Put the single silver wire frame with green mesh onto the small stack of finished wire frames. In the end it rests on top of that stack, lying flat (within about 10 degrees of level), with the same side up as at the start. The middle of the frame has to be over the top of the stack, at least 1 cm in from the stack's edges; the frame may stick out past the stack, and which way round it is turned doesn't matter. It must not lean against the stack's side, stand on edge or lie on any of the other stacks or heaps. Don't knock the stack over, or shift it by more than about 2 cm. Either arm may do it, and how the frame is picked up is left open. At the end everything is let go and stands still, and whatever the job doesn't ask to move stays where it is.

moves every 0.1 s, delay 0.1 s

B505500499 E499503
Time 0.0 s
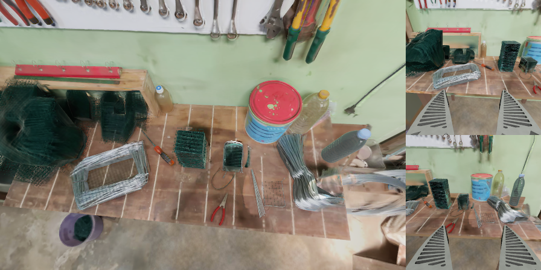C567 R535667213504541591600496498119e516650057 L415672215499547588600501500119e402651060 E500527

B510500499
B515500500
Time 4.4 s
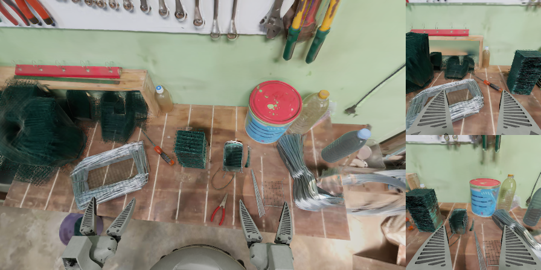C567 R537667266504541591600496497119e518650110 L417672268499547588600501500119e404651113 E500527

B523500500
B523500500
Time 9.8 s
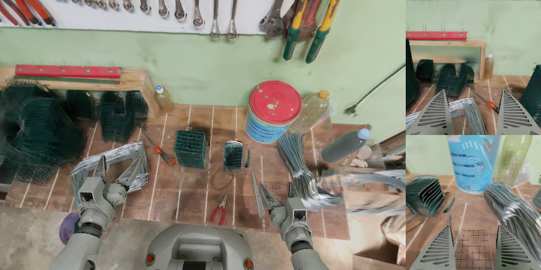C567 R559705285498560580600497505099e535653138 L419672301499547588600501500119e406651147 E500527

R500503498
R500502498
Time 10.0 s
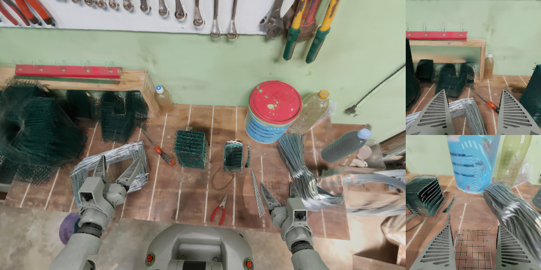C567 R559706284498560580600497505099e535654138 L419672301499547588600501500119e406651147 E500527

R500502498
R500502498
R500502498
hold
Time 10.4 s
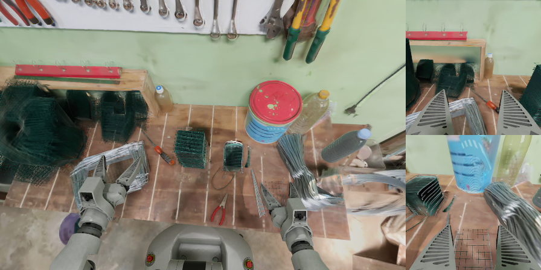C567 R559706284498560580600497505099e535654138 L419672301499547588600501500119e406651147 E500527

hold
hold
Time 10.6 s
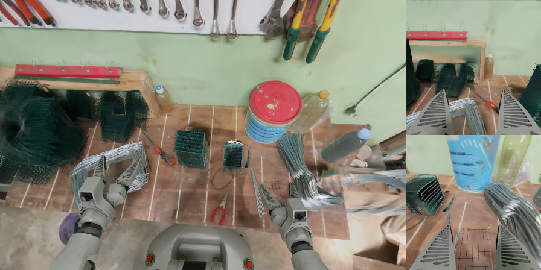C567 R559707284498560580600497505099e535654138 L419672301499547588600501500119e406651147 E500527

hold
R500502499499500500490
R500505499499500500490
R500504499
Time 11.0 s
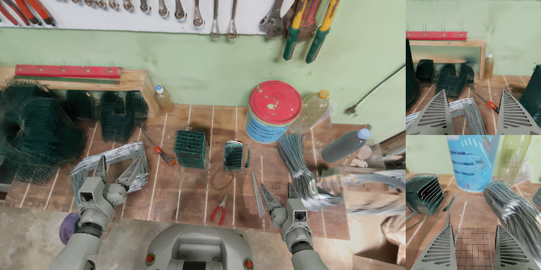C567 R559708283498561579600497505088e535654138 L419672301499547588600501500119e406651147 E500527

R500503500
R500504499
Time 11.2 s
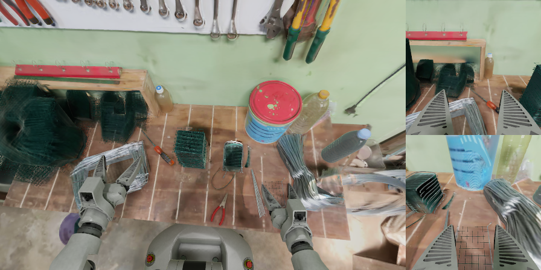C567 R559708283498561579600497505088e535654138 L419672301499547588600501500119e406651147 E500527

R500504499
R500504499
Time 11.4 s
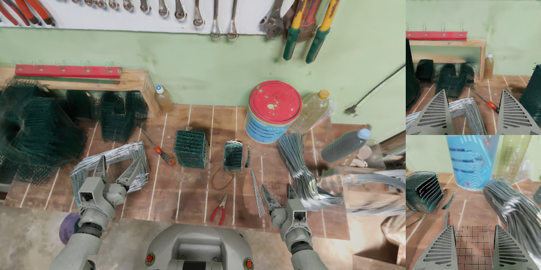C567 R559709283498561579600497505088e535654137 L419672301499547588600501500119e406651147 E500527

R500505500
R499505499
